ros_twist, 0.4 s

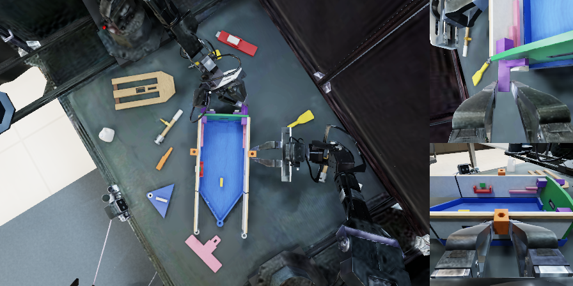R 114 -78 83, -80 53 -29, 55 84 0, 18. L 167 65 80, 23 -83 -51, -54 33 -78, 13. Camera -4 -55 863, 5 8 -100, 85 -52 0

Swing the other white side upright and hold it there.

right_twist: {linear: {x: 0.000, y: -0.001, z: -0.004}, angular: {x: -0.01, y: 0.00, z: -0.01}}
right_gripper: {position: 0.040}
left_twist: {linear: {x: 0.005, y: -0.002, z: 0.005}, angular: {x: -0.01, y: -0.01, z: -0.01}}
left_gripper: {position: 0.036}
